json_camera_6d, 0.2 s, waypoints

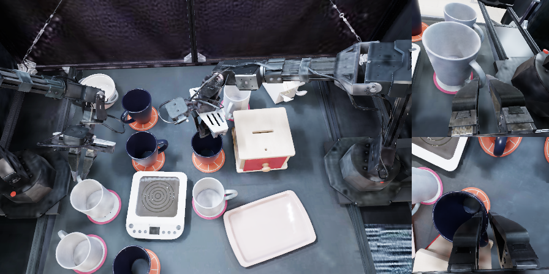R -15 -10 837, -24 61 75, -41 -77 49, 7. L -335 107 791, -20 98 5, -97 -19 -16, 7. Camera 839, -2 -45 -89
{"right": {"position": [-0.015, -0.010, 0.837], "rotation": [-0.878, 0.190, -0.439, -0.411, -0.770, 0.488], "gripper": 0.007}, "left": {"position": [-0.335, 0.107, 0.791], "rotation": [0.147, 0.077, -0.986, -0.968, -0.193, -0.160], "gripper": 0.007}}

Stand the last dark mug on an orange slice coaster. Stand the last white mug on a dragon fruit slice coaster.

{"right": {"position": [-0.013, -0.010, 0.839], "rotation": [-0.883, 0.186, -0.432, -0.404, -0.769, 0.495], "gripper": 0.000}, "left": {"position": [-0.334, 0.107, 0.790], "rotation": [0.148, 0.066, -0.987, -0.968, -0.193, -0.158], "gripper": 0.000}}
